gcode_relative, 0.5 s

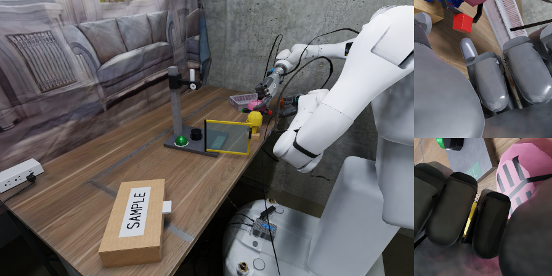R 420 -228 129, 71 22 -67, 22 -97 -8, 75, tips -53 -119 236, -53 -213 236, -13 -140 136, 7 -140 130, 21 -146 122. L 297 -207 110, 94 0 -34, 2 -100 6, 37, tips -62 147 220, -61 193 220, -25 149 130, -6 151 126, 10 156 118. Camera 98 807 546, 44 -74 -51, -86 -51 0

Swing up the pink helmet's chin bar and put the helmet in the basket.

T1 G91 G1 X2.5 Y-6.8 Z40.8 A0.3 B0.0 C-1.1 S31.5
T2 G91 G1 X7.0 Y70.7 Z2.7 A-8.9 B7.0 C0.3 S40.0
